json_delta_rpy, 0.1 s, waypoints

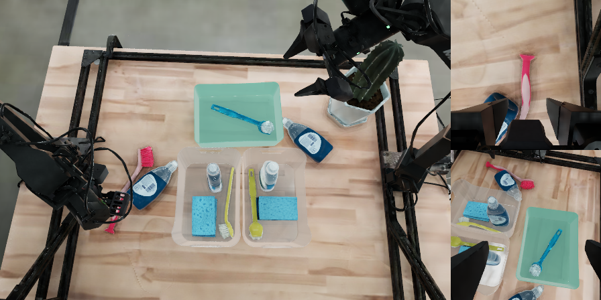R 120 -100 364, -16 66 -73, 97 24 0, 79. L -121 331 87, -11 -10 -99, 15 98 -12, 49. Camera -221 19 939, 30 1 -95, 5 -100 0

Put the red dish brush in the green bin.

{"right": {"position": {"x": -0.1, "y": -0.6, "z": 0.1}, "rotation": {"roll": -0.1, "pitch": -0.1, "yaw": -0.2}}, "left": {"position": {"x": -0.6, "y": -4.8, "z": -43.6}, "rotation": {"roll": 0.4, "pitch": 0.1, "yaw": 0.1}}}
